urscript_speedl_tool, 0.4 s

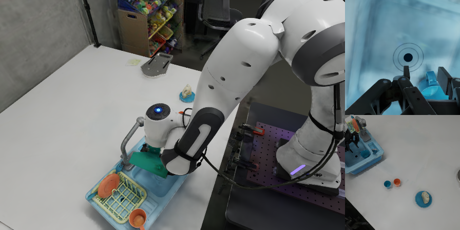R -61 779 388, -6 100 1, -92 -6 40, 44. Camera 884, 0 76 65, 100 0 0

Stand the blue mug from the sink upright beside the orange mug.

speedl(in_tool([-0.057, -0.001, -0.015, -0.12, 0.00, 0.00]), a=5)
rq_move(151)
